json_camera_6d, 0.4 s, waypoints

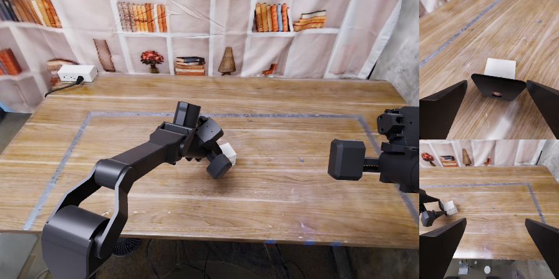R 284 25 459, 1 -15 99, 100 4 0, 86. L 19 33 746, 53 11 84, 60 66 -46, 86. Camera 644, 0 -68 -73
{"right": {"position": [0.284, 0.025, 0.459], "rotation": [0.043, -0.988, -0.147, 0.999, 0.044, -0.003], "gripper": 0.086}, "left": {"position": [0.019, 0.033, 0.746], "rotation": [0.604, -0.746, -0.281, 0.596, 0.657, -0.462], "gripper": 0.086}}

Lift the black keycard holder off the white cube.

{"right": {"position": [0.284, 0.025, 0.459], "rotation": [0.043, -0.988, -0.148, 0.999, 0.043, -0.003], "gripper": 0.086}, "left": {"position": [0.019, 0.034, 0.749], "rotation": [0.604, -0.746, -0.281, 0.597, 0.656, -0.461], "gripper": 0.085}}
